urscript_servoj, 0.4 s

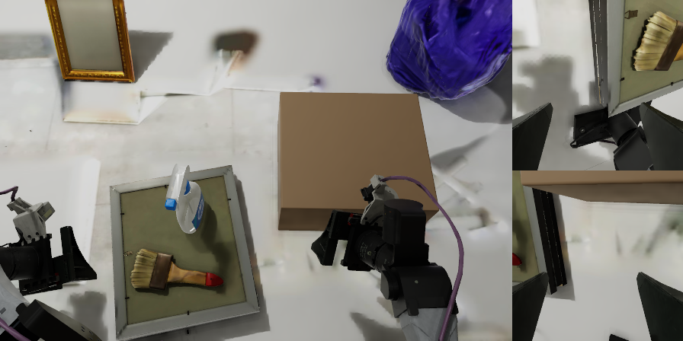R joints 2 54 48 -46 -21 14, 228 -153 167, 57 38 -73, 5 -90 -43, 87. L joints 52 90 73 -81 27 43, 174 362 135, 27 -38 -88, 13 -90 42, 87. Camera 3 0 963, 44 0 -90, 0 -100 0
servoj([0.0268, 0.9379, 0.8465, -0.8029, -0.3689, 0.2519]) # right
rq_move(0) # right
servoj([0.9035, 1.5759, 1.2734, -1.4192, 0.4655, 0.7507]) # left
rq_move(0) # left

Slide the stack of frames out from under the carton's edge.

servoj([0.1291, 0.8404, 0.6217, -0.5948, -0.4618, 0.4334]) # right
servoj([1.0973, 1.6000, 1.1002, -1.3767, 0.6299, 0.9588]) # left
